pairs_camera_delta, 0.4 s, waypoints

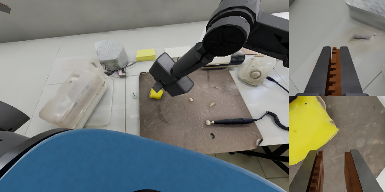R 60 -48 438, -23 15 96, -69 -72 -5, 11. L -388 -242 267, 20 -26 94, 75 66 2, 0. Base. Head 15 66. Camera 486, -6 -41 -91

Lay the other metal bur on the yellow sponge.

R: position x=+96 y=-29 z=+19 rotation rx=-6.4 ry=+10.3 rz=+16.4 grip=-2 | L: position x=+0 y=+0 z=+0 rotation rx=-0.1 ry=-0.1 rz=+0.0 | base forward=+0 left=+0 turn_left=+0.1 | head pan=+0.0 tilt=-0.1
